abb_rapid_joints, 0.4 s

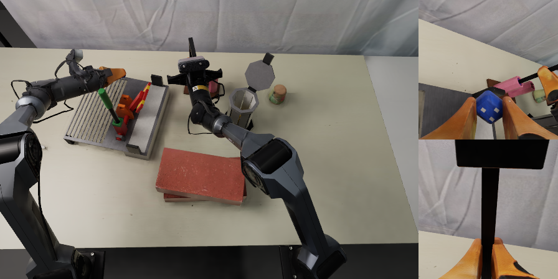R joints 35 139 -97 50 -33 -37, 585 2 146, 97 15 -19, 16 -99 1, 10. L joints 11 129 -86 -88 57 66, 539 220 140, 58 -72 -37, -25 -60 76, 26. Camera 0 1 847, 41 -6 -91, -3 -100 5
T_ROB_R: MoveAbsJ [34.5,138.8,-97.3,49.7,-33.0,-37.3], vmax, fine, tool0;
T_ROB_R: g_MoveTo 9.8;
T_ROB_L: MoveAbsJ [10.9,128.6,-85.7,-87.8,56.6,65.6], vmax, fine, tool0;
T_ROB_L: g_MoveTo 25.8;

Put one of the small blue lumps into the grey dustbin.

T_ROB_R: MoveAbsJ [34.4,139.2,-97.1,47.9,-33.9,-35.2], vmax, fine, tool0;
T_ROB_R: g_MoveTo 30.3;
T_ROB_L: g_MoveTo 0.0;
